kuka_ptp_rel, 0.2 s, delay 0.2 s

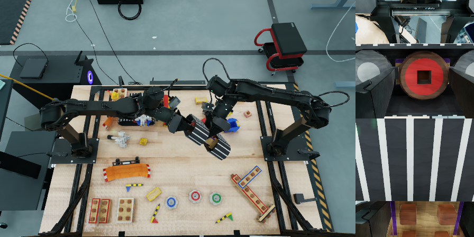R joints -24 85 72 -49 -54 2, 2 -100 241, -65 55 -51, 66 8 -75, 63. L joints 13 94 68 4 28 -43, 26 -36 266, -26 -91 -33, -66 -8 75, 57. Camera -304 19 1016, 43 -1 -90, -1 -100 0

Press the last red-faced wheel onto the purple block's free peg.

R: GRIP(22.0)
L: PTP_REL {A1 2.01, A2 -4.11, A3 -2.53, A4 -1.99, A5 1.86, A6 0.84}
L: GRIP(56.3)
